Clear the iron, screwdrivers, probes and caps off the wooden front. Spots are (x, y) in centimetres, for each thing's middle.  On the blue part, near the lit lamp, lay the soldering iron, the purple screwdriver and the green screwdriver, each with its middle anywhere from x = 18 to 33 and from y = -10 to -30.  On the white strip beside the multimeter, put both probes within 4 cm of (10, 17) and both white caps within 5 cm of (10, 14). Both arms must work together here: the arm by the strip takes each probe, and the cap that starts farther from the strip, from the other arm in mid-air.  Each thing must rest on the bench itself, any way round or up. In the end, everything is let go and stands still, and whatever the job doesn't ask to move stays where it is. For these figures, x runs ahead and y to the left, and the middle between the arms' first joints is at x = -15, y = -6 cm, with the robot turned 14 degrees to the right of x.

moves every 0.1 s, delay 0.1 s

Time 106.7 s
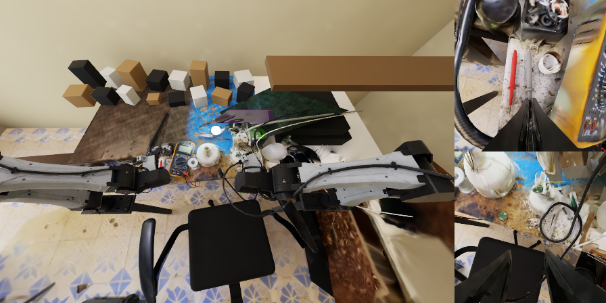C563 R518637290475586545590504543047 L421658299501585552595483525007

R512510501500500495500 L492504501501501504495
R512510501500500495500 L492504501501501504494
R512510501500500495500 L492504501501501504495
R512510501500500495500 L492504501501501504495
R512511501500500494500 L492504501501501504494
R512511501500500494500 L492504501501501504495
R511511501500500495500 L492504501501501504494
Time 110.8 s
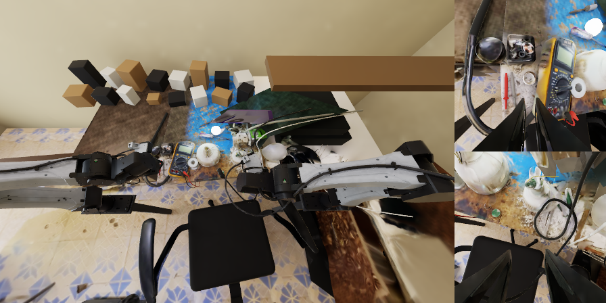C563 R521638290478587545590501543047 L423640306518583553597476505017

L532482516502524497505
L537483520503524495505
L533483519503520495500
L535484519503522495500
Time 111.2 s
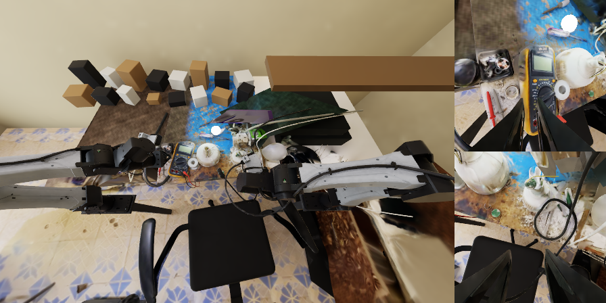C563 R521638290478587545591501543047 L431638313531581549595473485020

L539483522503524493500
L535482519503520493500
L536483518503522493500
L541482522503524492500
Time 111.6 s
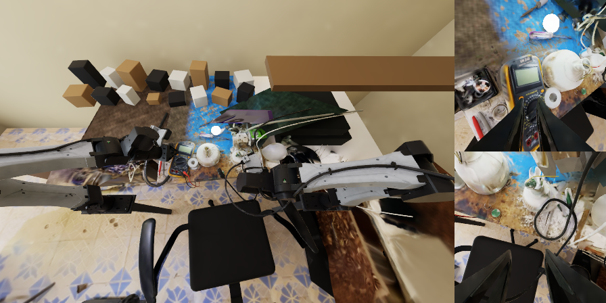C563 R521638290478587545590501543047 L439638319541580544590470468020

L536482520503520492500
L537482519503522492505
L541481521504524491505
L536480520504520491500
